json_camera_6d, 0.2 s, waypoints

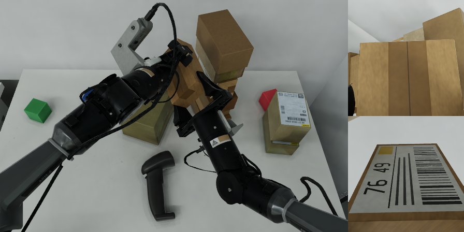R 33 -58 615, -39 -82 41, -63 57 54, 78. L -2 -109 628, 40 -38 84, 62 -56 -55, 93. Camera 779, 3 -55 -83
{"right": {"position": [0.033, -0.058, 0.615], "rotation": [0.674, 0.047, 0.737, -0.626, 0.566, 0.537], "gripper": 0.078}, "left": {"position": [-0.002, -0.109, 0.628], "rotation": [-0.675, -0.738, -0.009, 0.619, -0.561, -0.550], "gripper": 0.093}}

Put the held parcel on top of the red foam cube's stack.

{"right": {"position": [0.032, -0.058, 0.616], "rotation": [0.677, 0.039, 0.735, -0.623, 0.563, 0.544], "gripper": 0.037}, "left": {"position": [-0.019, -0.089, 0.600], "rotation": [-0.676, -0.737, -0.004, 0.618, -0.564, -0.548], "gripper": 0.094}}
